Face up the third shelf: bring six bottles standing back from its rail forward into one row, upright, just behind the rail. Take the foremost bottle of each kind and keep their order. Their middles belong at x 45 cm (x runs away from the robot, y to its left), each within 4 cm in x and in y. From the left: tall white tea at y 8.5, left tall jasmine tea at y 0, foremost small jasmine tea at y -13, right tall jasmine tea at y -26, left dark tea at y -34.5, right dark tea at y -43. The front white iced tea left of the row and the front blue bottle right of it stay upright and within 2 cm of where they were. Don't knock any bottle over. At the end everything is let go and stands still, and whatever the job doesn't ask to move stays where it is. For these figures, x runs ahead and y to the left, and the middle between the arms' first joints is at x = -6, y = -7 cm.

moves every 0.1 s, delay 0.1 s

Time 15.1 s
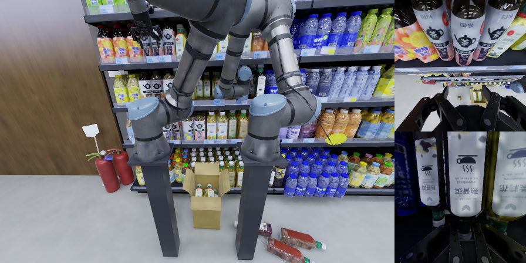C525 R585522561523499597403500523031 L438487490503587550600500493088

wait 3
R501500493500502500490
R502499487500503499490
R503499473501506499490
R503498461501509499490
R500497447503509499490
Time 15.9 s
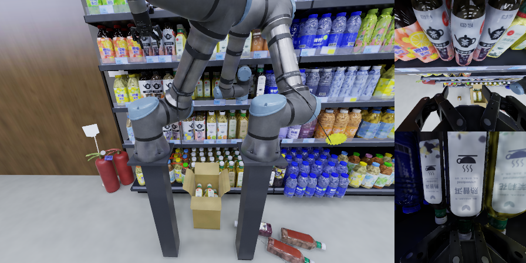C525 R586521558525498597403500525031 L438487490503587550600500493088

R496496437504509499490
R490495432505505499490
R486495429505501498490
R486497434503496499490
R487500438501493500490
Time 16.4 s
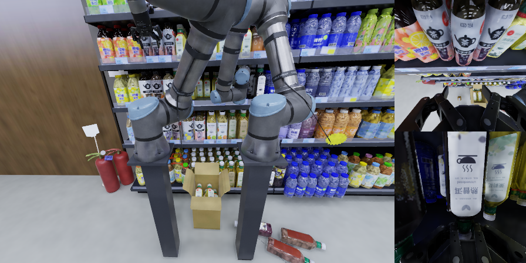C525 R584520540532493595405500532031 L438487490503587550600500493088

R490501447497492501490
R493502455494492502490
R495502468493494502490
R497502478493495501490
R498503487494497501490
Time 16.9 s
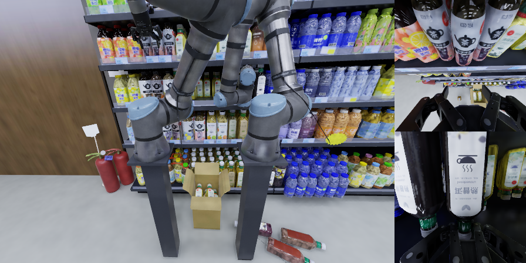C525 R581520524525496597403500525031 L438487490503587550600500493088

R499503493495498501490
R499505497496499501490
R499507499
R499506500
R499505500
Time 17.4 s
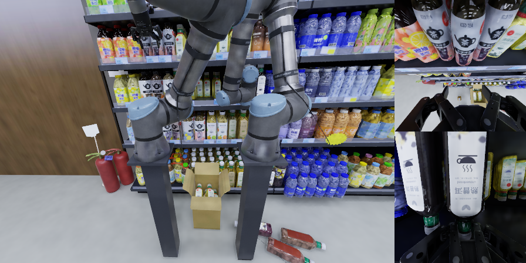C525 R581521522523501597403500523031 L438487490503587550600500493088

R499504500
R499504500
R499503500
R499503501
R499503501
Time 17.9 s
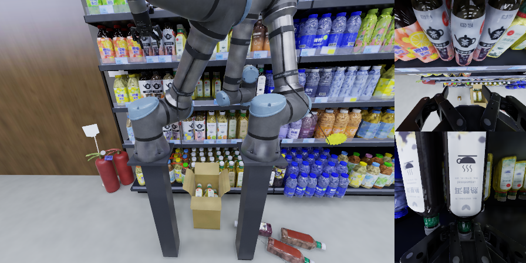C525 R581521522523501597403499523031 L438487490503587550600500493088

R500502501
R500502501
hold
R500502501499500499528
R500502501499500499528
R497500490500501499528
R494498480500501499528
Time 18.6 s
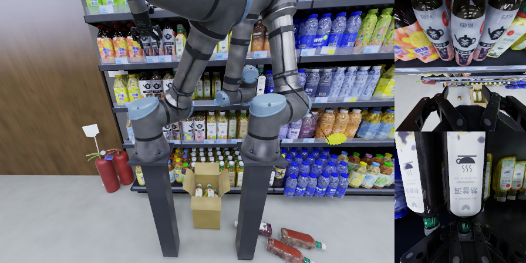C525 R580521522523501597403499523032 L438487490503587550600500493088

R484497471500503499524
R476495466501505500509
R467495474502505500500
R461496483502505500500
R460498499502505499500
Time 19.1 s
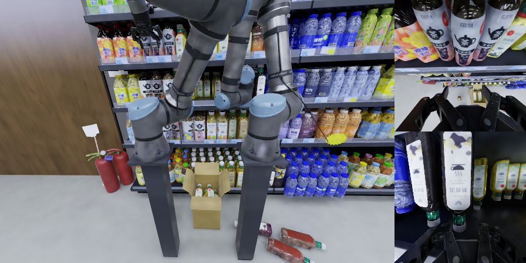C525 R575521515526501596404500526058 L438487490503587550600500493088

R460499512502505499500
R464502532503505499500
R469504548503506499500
R479505569502506499500
R488506585501506500500
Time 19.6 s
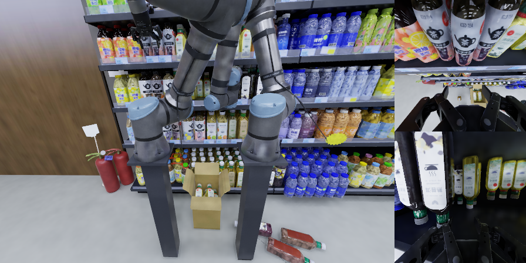C525 R563521520531498595405500531058 L438487490503587550600500493088

R497505585500505500500
R504504580499504500500
R506502560
R507501542
R505500525
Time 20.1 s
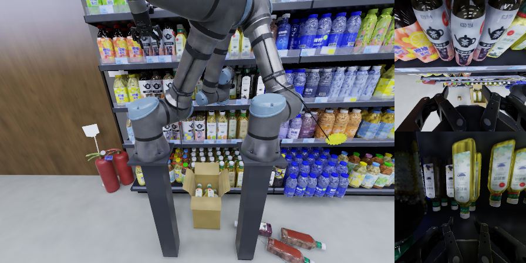C525 R562522543536498593407500536058 L438487490503587550600500493088

R503500514
R502500507
R502500503
R501499502
hold
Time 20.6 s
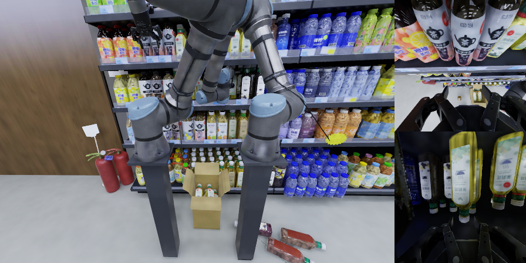C525 R563523547536498593407500536058 L438487490503587550600500493088

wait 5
R501500506
R502500512
R506501525499500501500
R509502537
R512503540498500501500
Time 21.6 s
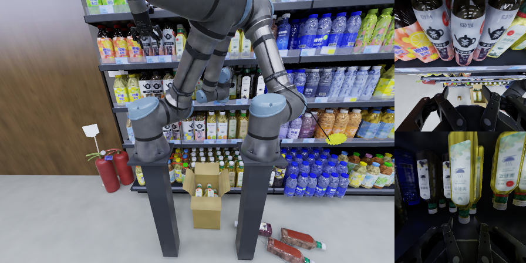C525 R563522550536498593407500536058 L438487490503587550600500493088

R513504541
R511503531
R508503522
R506503515499500500460
R504502511499500500460
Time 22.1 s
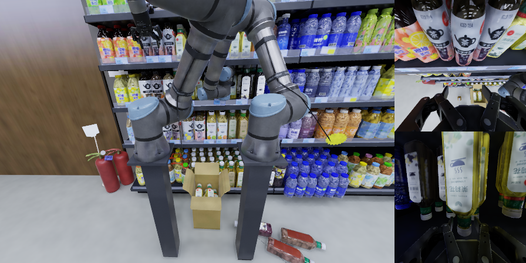C525 R567523561536500593407500536058 L438487490503587550600500493088

R502502507499500500460
R501502505
R500502503499500500466
R500502502500500500480
R500499501501500500484
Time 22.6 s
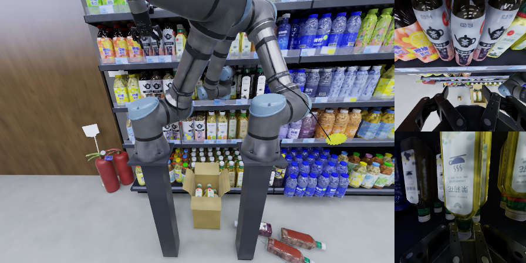C525 R568523563536500593407500536031 L438487490503587550600500493088

R500496500502500499484
R500496500502500499484
R500496500
R500497500
hold
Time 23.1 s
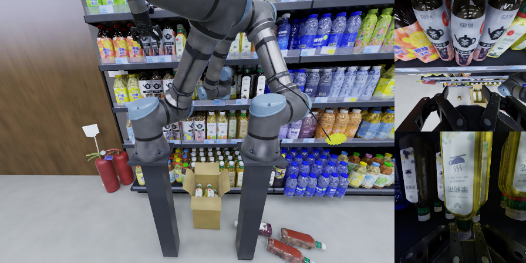C525 R568522563536499593407500536031 L438487490503587550600500493088

hold
hold
hold
R497500494
R494500487
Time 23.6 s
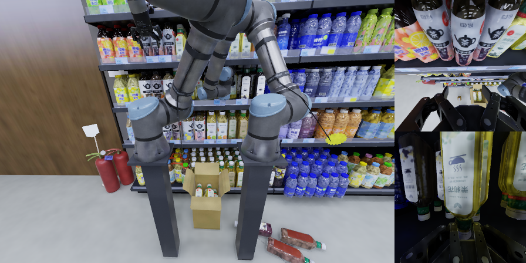C525 R568522563536498593407500536031 L438487490503587550600500493088

R488499473501498500490
R483497461502497499490
R480495448504495499490
R479494438505494498490
R481494432506492498490
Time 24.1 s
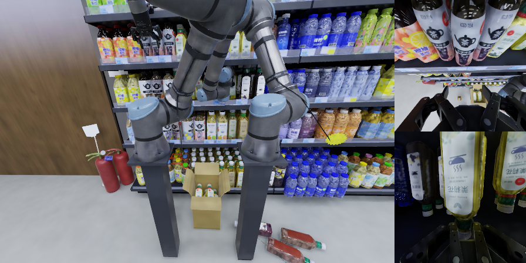C525 R564521555535497594406500535031 L438487490503587550600500493088

R484494428506491498490
R488496430503490499490
R491498433500490500490
R494500442496491501490
R496501450493492502490
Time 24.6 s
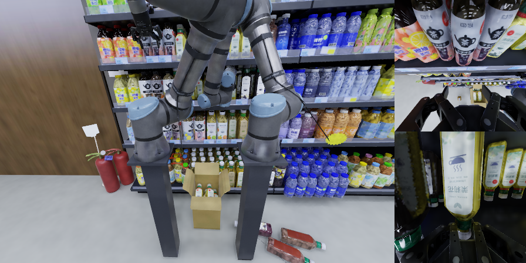C525 R559520534526492596403500526031 L438487490503587550600500493088

R498501464493494502490
R499501476493496502490
R499501486494498501490
R499502492494499501490
R499504496496499501490
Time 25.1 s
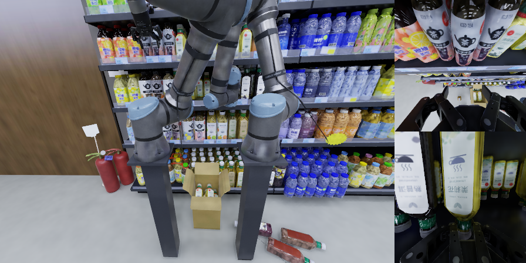C525 R558520524520499598402500520031 L438487490503587550600500493088

R500506498497499500490
R500505498
R500504499
R500504499
R500503500
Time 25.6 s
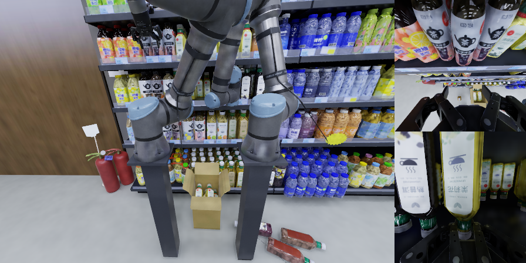C525 R558521523520501598402500520031 L438487490503587550600500493088

R500503500
R500503500
R500503500
R500503500
R500503500499500500521
R500503500499500500521
R498502490499500500521
R496500479499499499521
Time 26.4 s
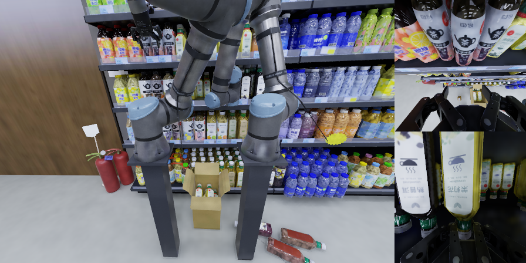C525 R558521523520501598402499520032 L438487490503587550600500493088

R488499469499495499520
R481496462500492500500
R470497466500487500500
R462498472500484500500
R447500486501478500500
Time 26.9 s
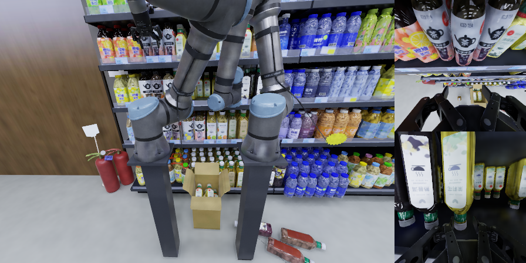C525 R554520515514501599401500514052 L438487490503587550600500493088

R434501498501472499500
R423503510502468499500
R415504518502464499500
R411505524502463500500
R409505527501463500500
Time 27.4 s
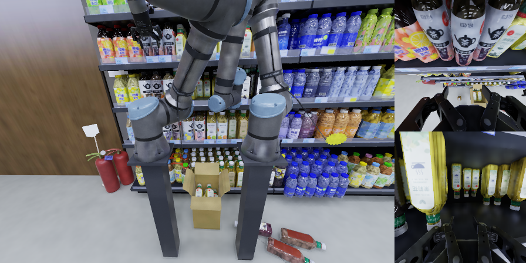C525 R534520515485500599401500485052 L438487490503587550600500493088

R408506529501463500500
R408506530501463500500
R408506531500464500500
R408506532500464499500
R408505532499466499500
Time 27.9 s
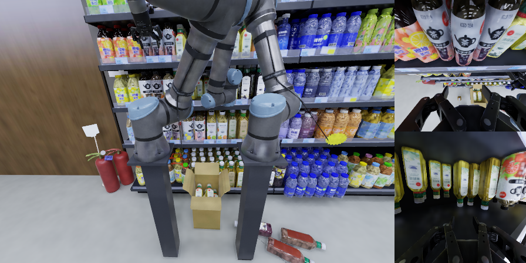C525 R506521525449498586414500449052 L438487490503587550600500493088

R409504532499467499500
R419503529499472499500
R429502526499476500500
R449502519499483500500
R466502513499489500500
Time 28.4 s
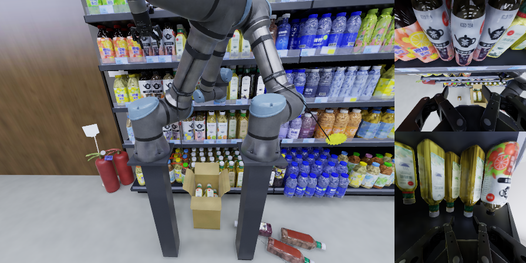C525 R480522534424498565435501424052 L438487490503587550600500493088

R480502508499494500500
R489503504499497500500
R495503502
R497503501
R498503500
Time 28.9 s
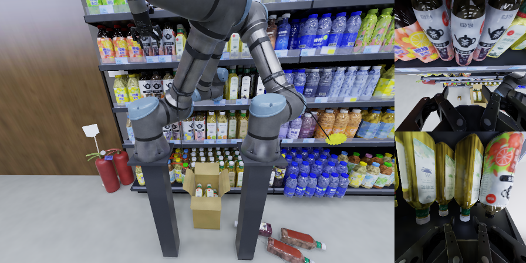C525 R474522537420498560440501420052 L438487490503587550600500493088

R499503500
R499502500
hold
hold
hold
hold
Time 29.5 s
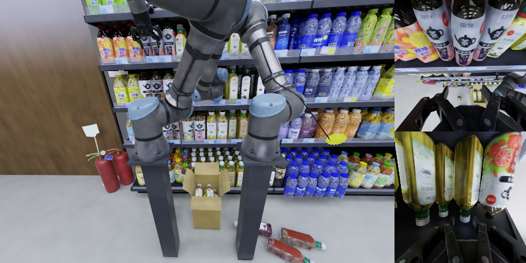C525 R473522537420498560440500420052 L438487490503587550600500493088

hold
R494500503500498500506
R488500506500497500506
R474499513500494500506
R463499520500492500506
R459499523500492500500
